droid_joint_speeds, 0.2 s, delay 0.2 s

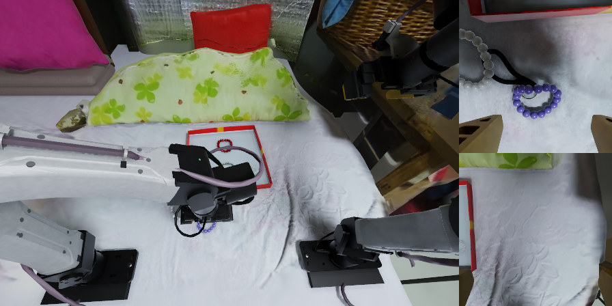R joints -12 77 97 -83 -6 -12, 278 -353 309, 47 0 -88, 1 -100 1, 94. L joints -75 94 63 -55 -10 -77, 103 31 73, 18 -1 -98, 4 -100 2, 65. Camera -75 -1 556, 61 -6 -79, -5 -100 3

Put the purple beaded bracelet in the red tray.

[0.00, 0.00, 0.00, 0.00, 0.00, 0.00, 0.00, -0.01, -0.01, -0.01, 0.01, -0.01, 0.00, 0.30]
